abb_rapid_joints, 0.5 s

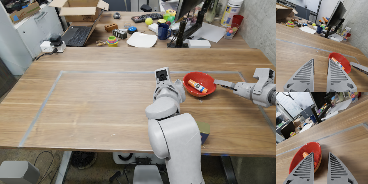R joints -32 -20 -7 -94 64 -49 -19, 729 -134 69, 79 35 -51, 7 -87 -49, 46. L joints 45 -24 -1 -133 23 79 -22, 638 126 155, 85 -21 -48, -4 -94 33, 47. Camera 145 244 632, 68 2 -73, 2 -100 -1
T_ROB_R: MoveAbsJ [-32.1,-19.8,-7.3,-93.9,64.0,-49.0,-19.0], vmax, fine, tool0;
T_ROB_R: g_MoveTo 45.8;
T_ROB_L: MoveAbsJ [44.6,-23.6,-0.9,-133.3,23.1,78.8,-21.5], vmax, fine, tool0;
T_ROB_L: g_MoveTo 46.5;

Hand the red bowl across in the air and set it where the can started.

T_ROB_R: MoveAbsJ [-26.4,-17.2,-12.7,-82.0,58.4,-42.5,-13.4], vmax, fine, tool0;
T_ROB_R: g_MoveTo 44.0;
